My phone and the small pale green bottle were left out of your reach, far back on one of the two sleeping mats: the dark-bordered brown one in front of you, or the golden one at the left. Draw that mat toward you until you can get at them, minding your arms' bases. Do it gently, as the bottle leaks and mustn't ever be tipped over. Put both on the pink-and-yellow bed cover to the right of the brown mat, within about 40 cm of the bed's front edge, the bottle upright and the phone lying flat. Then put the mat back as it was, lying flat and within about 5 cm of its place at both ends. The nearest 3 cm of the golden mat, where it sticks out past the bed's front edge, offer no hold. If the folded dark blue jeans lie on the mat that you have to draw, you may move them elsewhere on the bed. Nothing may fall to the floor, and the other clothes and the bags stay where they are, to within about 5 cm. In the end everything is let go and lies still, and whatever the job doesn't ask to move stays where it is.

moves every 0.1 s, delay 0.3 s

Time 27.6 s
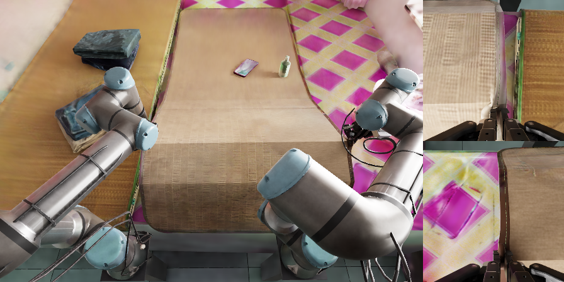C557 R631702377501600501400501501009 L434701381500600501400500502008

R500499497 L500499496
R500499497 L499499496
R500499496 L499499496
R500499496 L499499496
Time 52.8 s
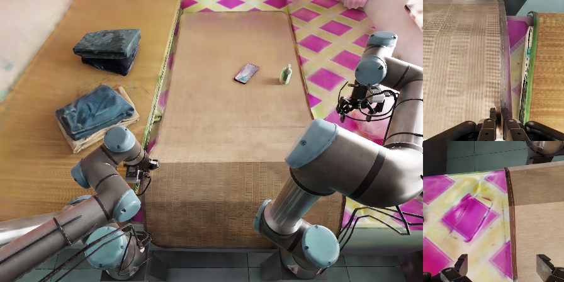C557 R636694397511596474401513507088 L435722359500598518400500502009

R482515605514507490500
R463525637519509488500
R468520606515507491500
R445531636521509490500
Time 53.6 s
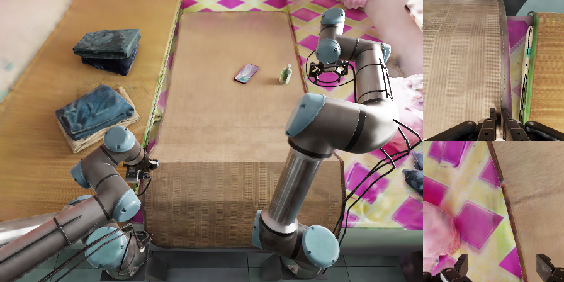C557 R626702458529596497408529526088 L435722359500598518400500502009

R430534588518507497500
R403545602523508499500
R423536576518506500500
R398546585522508501500
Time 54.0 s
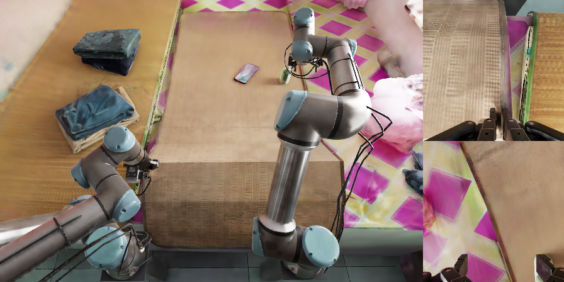C557 R610710485534593511411528537088 L435722359500598518400500502009

R421536562517506501500
R400544567520507503500
R388549563521507505500
R408540549517506504500
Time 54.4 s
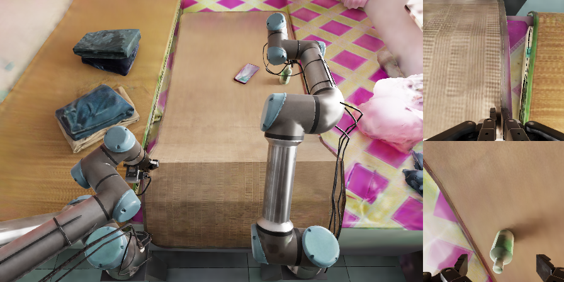C557 R589720506535590525414521546088 L435722359500598518400500502009

R405541543517506505500
R415537534515505505500
R430531525513504504500
R450522516509503503500
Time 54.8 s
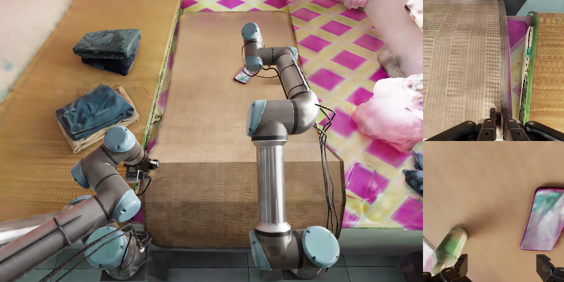C557 R565731521534586537416511553088 L435722359500598518400500502009

R470513509506502502500
R485507505503501501500
R493503502
R497501501
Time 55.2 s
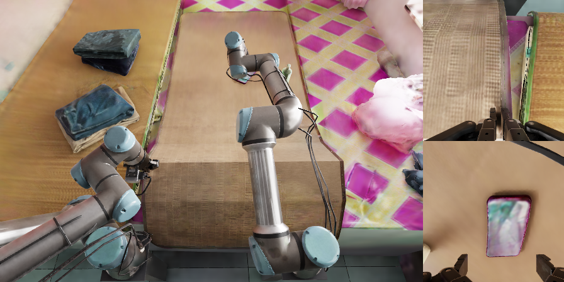C557 R548738527533583545417502556088 L435722359500598518400500502009

hold
hold
hold
hold
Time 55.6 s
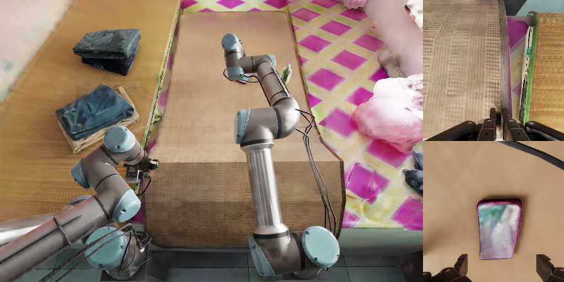C557 R545739528532583546418500557088 L435722359500598518400500502009

hold
R501520501
R500556502500502500500
R500574501
R500567500
R500548499
R500528499
R500515499
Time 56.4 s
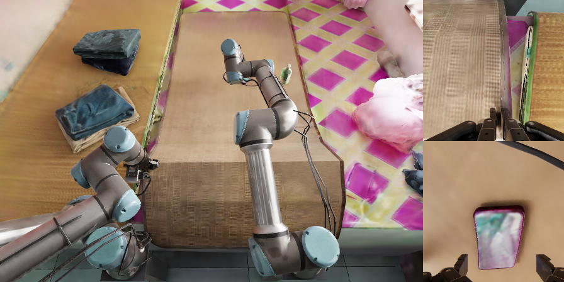C557 R545749529533582546418500558088 L435722359500598518400500502009

R500508499
R500504499
R500502500
hold
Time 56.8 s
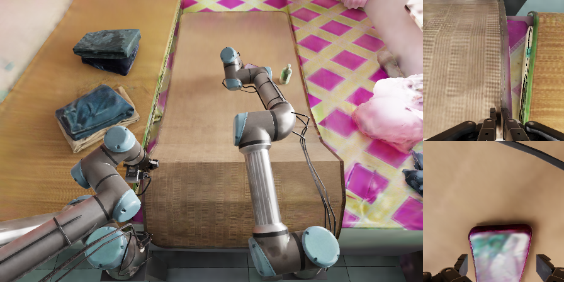C557 R545757529533582546419500558088 L435722359500598518400500502009

hold
hold
hold
hold
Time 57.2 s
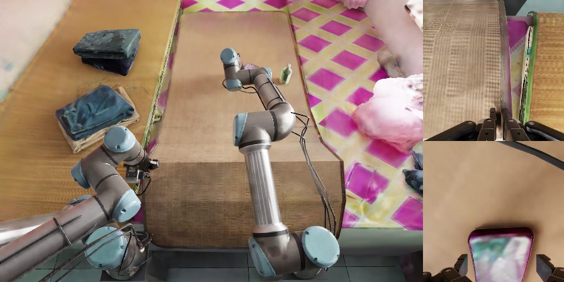C557 R545758528533583546419500559088 L435722359500598518400500502009

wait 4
R500501500
R500502500
R500503500
R500504500
R500505499
R500505499
R500505499
R500506499
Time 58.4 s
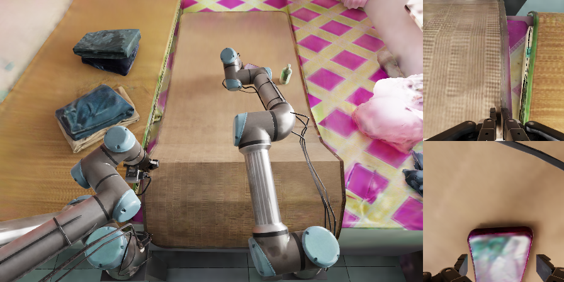C557 R545758529533582546419500558088 L435722359500598518400500502009

R500506499
R500506499
R500506499
R500505500
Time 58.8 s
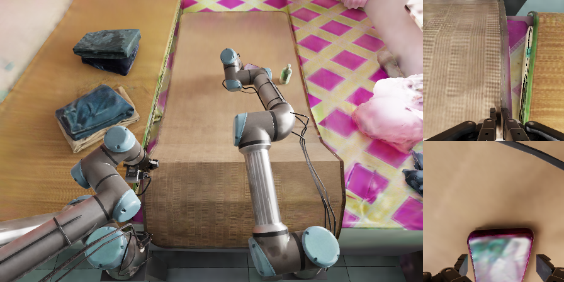C557 R545759529533582546419500558088 L435722359500598518400500502009

R500505500
R500505500
R500505500
R500504500
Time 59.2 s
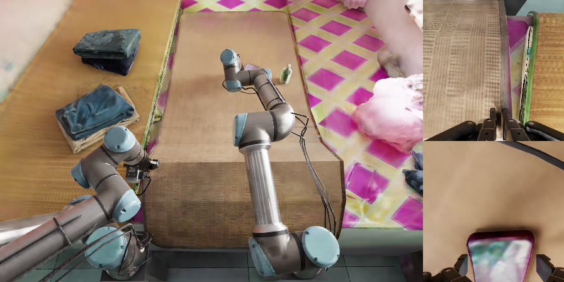C557 R545760529533582546419500558088 L435722359500598518400500502009

R500504500
R500504500
R500504500
R500503500
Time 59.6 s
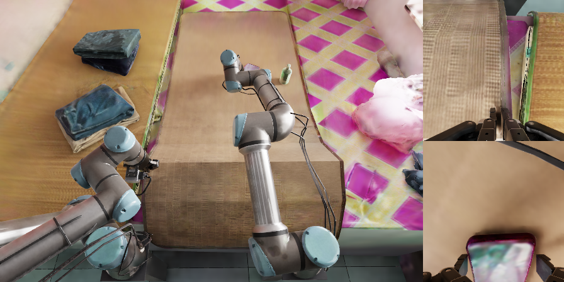C557 R545761529533583546419500558088 L435722359500598518400500502009

hold
hold
hold
hold
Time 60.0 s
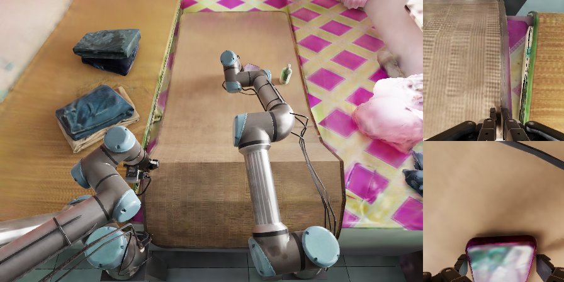C557 R545762529533583546419500558088 L435722359500598518400500502009

hold
R500499500500501500489
R500499500500501500489
R500499500500501500489
hold
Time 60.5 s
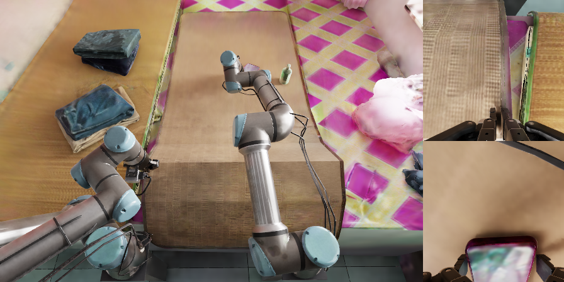C557 R545762529533583546419500558088 L435722359500598518400500502009

R500500499500500500493
R500500499500500500493
R500492499500500500493
R500484499
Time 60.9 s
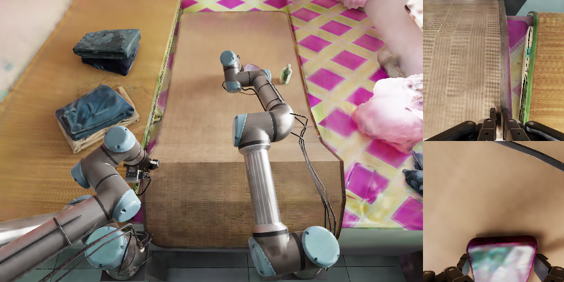C557 R545762529533583546419500559083 L435722359500598518400500502009

R502469492500500500460
R503454486
R504441474
R506433465
R507428458
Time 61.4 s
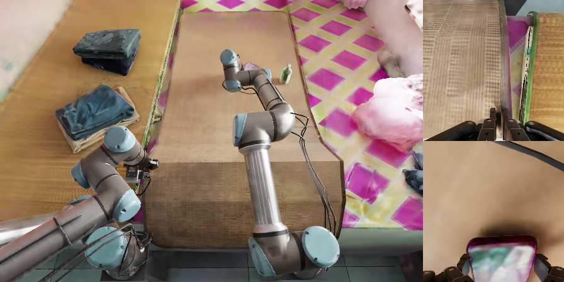C557 R545759528534583545419500559083 L435722359500598518400500502009

R508425453
R508424451
R507442462
R507441462
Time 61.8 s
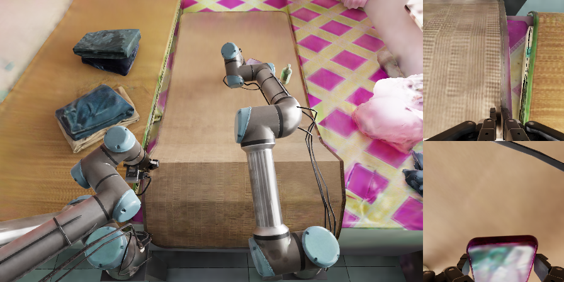C557 R546744520534583545419500559083 L435722359500598518400500502009

R507443463
R507440461
R506447465
R505455470
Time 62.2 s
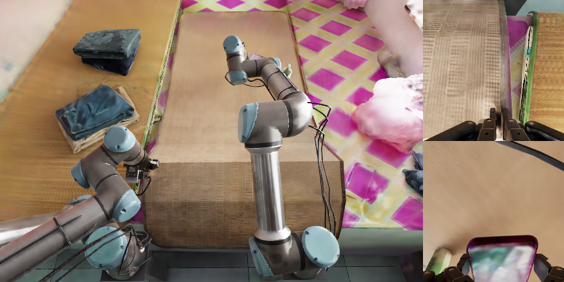C557 R547729510534583545419500559083 L435722359500598518400500502009

R504467479
R503477485
R503486491
R502491495
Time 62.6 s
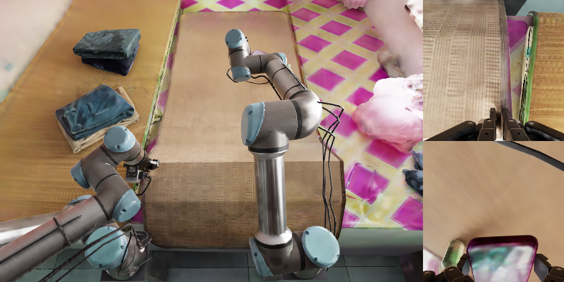C557 R549717503534583545419500559083 L435722359500598518400500502009

R502495498
R501496499
R501497500
R501498500
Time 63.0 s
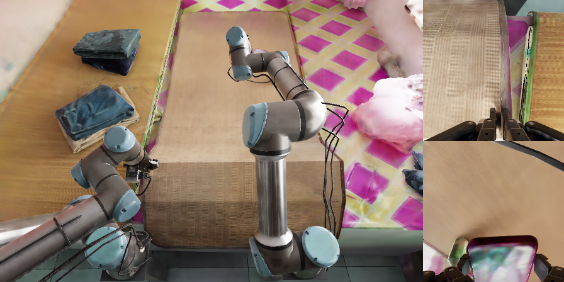C557 R549712499534583545419500559083 L435722359500598518400500502009

hold
hold
hold
hold
